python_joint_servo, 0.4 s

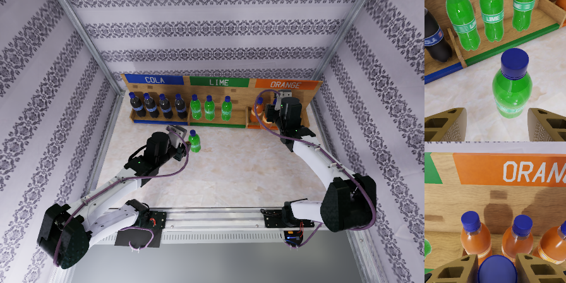R joints 9 77 53 -1 9 5, 424 -258 219, 91 0 -42, 0 -100 -1, 28. L joints -30 59 33 -4 -3 2, 294 135 157, 75 -40 -52, -50 -86 -6, 48. Camera -104 1 848, 49 1 -87, 0 -100 -1
right.servo_j([0.165, 1.345, 0.916, -0.009, 0.152, 0.081])
right.gripper.move(0.028)
left.servo_j([-0.516, 1.035, 0.569, -0.068, -0.049, 0.039])
left.gripper.move(0.048)

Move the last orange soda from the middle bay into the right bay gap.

right.servo_j([-0.051, 1.249, 0.863, 0.027, 0.033, 0.020])
right.gripper.move(0.000)
left.servo_j([-0.535, 1.024, 0.588, -0.014, -0.007, -0.006])
